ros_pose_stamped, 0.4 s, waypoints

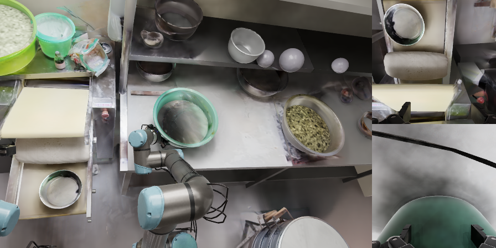R 556 -287 107, 38 -54 -75, 81 58 0, 88. L 380 357 413, 47 -1 -88, 1 100 0, 87. Camera -1 0 1341, 43 -29 -85, -13 -96 26
right_pose: {position: {x: 0.5563, y: -0.2865, z: 0.1069}, orientation: {x: 0.427, y: 0.832, z: -0.164, w: 0.314}}
right_gripper: {position: 0.0876}
left_pose: {position: {x: 0.3797, y: 0.3571, z: 0.4132}, orientation: {x: 0.005, y: 0.970, z: -0.002, w: 0.243}}
left_gripper: {position: 0.0872}

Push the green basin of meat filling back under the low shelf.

right_pose: {position: {x: 0.5641, y: -0.3213, z: 0.1100}, orientation: {x: 0.401, y: 0.844, z: -0.152, w: 0.323}}
